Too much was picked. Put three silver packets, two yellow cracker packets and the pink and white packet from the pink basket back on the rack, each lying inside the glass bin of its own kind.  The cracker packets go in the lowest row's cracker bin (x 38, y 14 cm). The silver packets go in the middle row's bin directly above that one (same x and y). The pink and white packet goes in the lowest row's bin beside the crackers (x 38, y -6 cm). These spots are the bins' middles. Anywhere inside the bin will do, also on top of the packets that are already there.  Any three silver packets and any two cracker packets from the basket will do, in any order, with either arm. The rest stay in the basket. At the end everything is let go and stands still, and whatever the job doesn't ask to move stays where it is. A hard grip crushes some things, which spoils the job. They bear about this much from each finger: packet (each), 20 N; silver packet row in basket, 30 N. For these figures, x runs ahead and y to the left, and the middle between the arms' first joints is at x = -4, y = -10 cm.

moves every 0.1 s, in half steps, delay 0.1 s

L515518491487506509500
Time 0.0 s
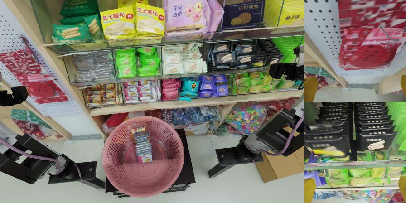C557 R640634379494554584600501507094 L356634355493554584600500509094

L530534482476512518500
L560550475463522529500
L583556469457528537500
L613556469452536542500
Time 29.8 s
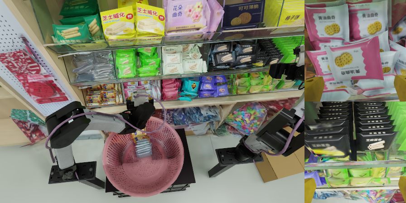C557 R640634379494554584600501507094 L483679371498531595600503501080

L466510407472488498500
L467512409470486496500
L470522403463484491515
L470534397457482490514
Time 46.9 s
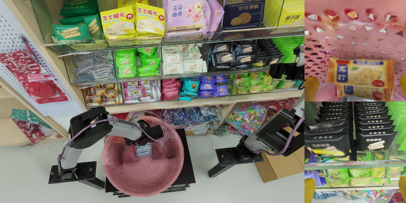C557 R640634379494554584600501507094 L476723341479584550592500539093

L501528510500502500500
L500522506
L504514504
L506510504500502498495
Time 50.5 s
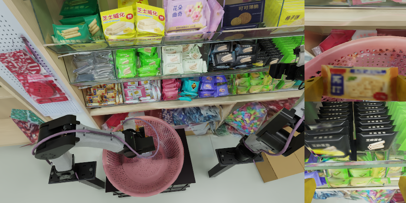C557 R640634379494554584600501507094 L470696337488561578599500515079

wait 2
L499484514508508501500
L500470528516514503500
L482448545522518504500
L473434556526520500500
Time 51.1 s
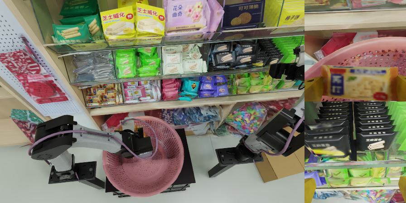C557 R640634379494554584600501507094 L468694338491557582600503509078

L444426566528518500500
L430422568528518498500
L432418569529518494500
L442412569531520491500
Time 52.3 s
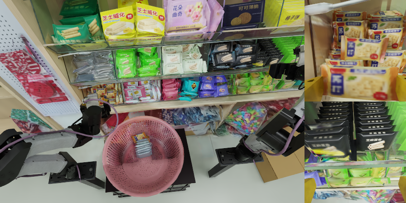C557 R640634379494554584600501507094 L427678369482528594598504517078

L513490555519506486500
L518488546519508484500
L519496536513508487500
L516510529507506491500
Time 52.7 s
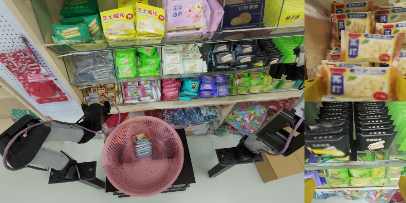C557 R640634379494554584600501507094 L425683374480527594598505519078

L514504523507506491500
L516492521509508489500
L517490517507508491500
L517488517507508491500
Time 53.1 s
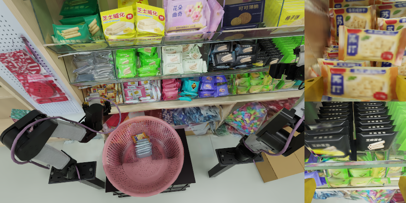C557 R640634379494554584600501507094 L425685375480527594598505520078

L517488517507508491500
L517488517507508491500
L517488515507508491500
L515486513507506493500
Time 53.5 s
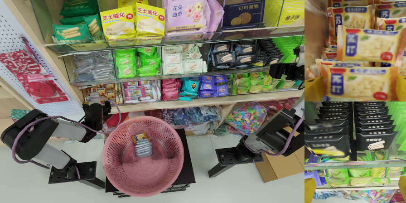C557 R640634379494554584600501507094 L426685376482527594598503518078

L511486509506504495500
L505488506506500497500
L502494502
hold
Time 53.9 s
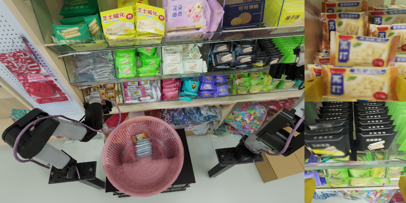C557 R640634379494554584600501507094 L427683377484525596599500516078

hold
hold
hold
hold
L496500498500498500514
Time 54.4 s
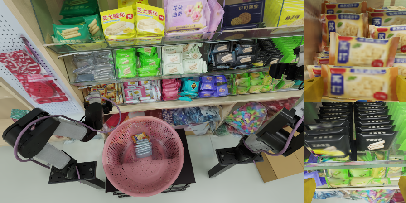C557 R640634379494554584600501507094 L427683377484525596599500516078

L496500498
L496500498500500500505
hold
L494506496496496502500
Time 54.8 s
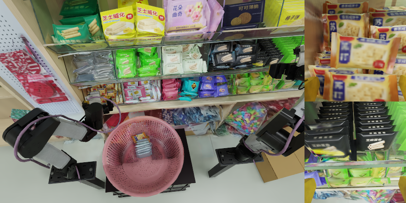C557 R640634379494554584600501507094 L427683377484524596599500517089

L489510493494494503500
L488512479492492505500
L487510465492492505500
L495500443492494503500
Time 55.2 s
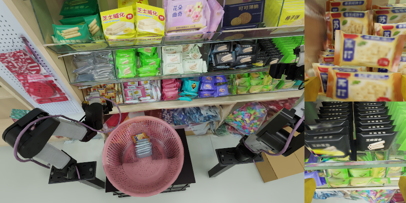C557 R640634379494554584600501507094 L426683376481525595598502519089

L498500426492498505500
L507498416492504503500
L513500415492508503500
L518500427492512501500
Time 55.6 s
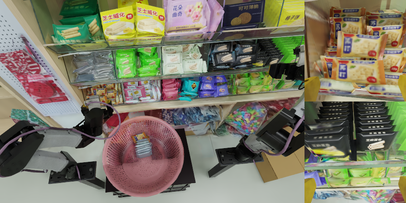C557 R640634379494554584600501507094 L430678365486524596599500515089

L521502438494514501500
L507514460492508503500
L494526475491502507500
L485530487491498507500
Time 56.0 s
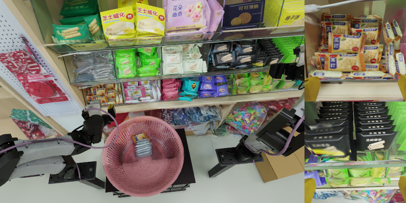C557 R640634379494554584600501507094 L435674359494523597600498507089

L487526489492498505500
L489524491494498505500
L489522491494498505500
L491518493496498504500
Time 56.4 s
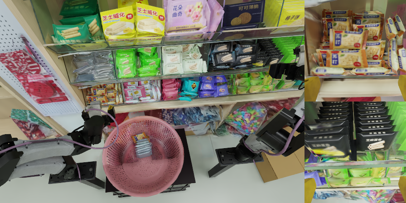C557 R640634379494554584600501507094 L434676358492525597600500508089

L494512496
L498504498
hold
hold
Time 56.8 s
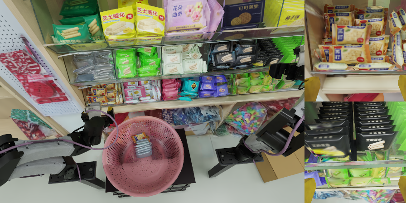C557 R640634379494554584600501507094 L433678357491526596600501509089

hold
hold
hold
hold
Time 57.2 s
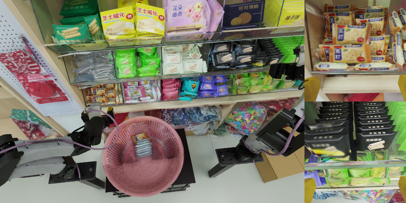C557 R640634379494554584600501507094 L433678357491526596600501509089

hold
hold
hold
hold
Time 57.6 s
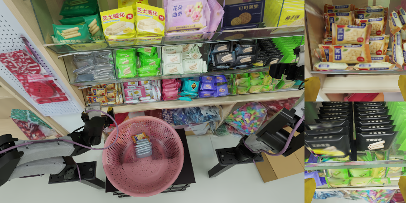C557 R640634379494554584600501507094 L433678357491526596600501509089

hold
hold
hold
hold
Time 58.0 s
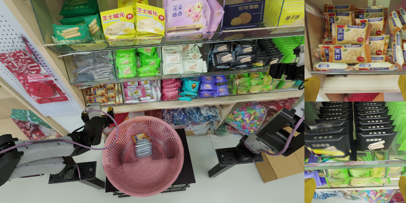C557 R640634379494554584600501507094 L433678357491526596600501509089

done
